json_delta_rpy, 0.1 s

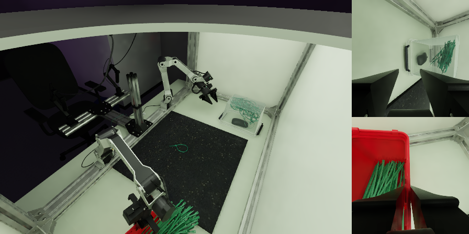R 393 -462 94, -11 -43 -90, -97 26 0, 8. L 322 454 97, 70 6 -71, 71 -8 69, 50. Camera 632 -569 820, -41 65 -64, 85 53 0

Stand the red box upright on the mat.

{"right": {"grip": 0.00}, "left": {"position": {"x": -1.7, "y": -0.3, "z": 2.3}}}
